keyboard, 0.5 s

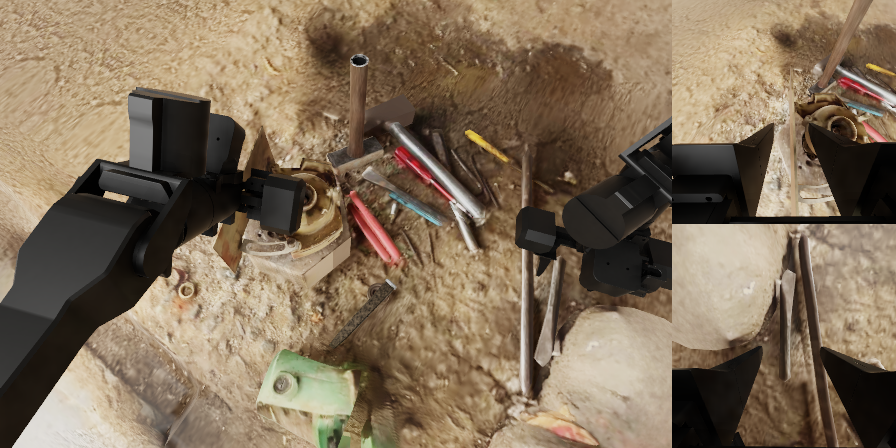R 322 526 153, -5 95 -30, -94 6 33, 65. L -120 427 253, 16 75 65, 97 -1 -24, 40. Camera 592, -1 91 41, 100 1 0

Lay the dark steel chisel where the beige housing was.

L> a2 r20 s4 q1 j1
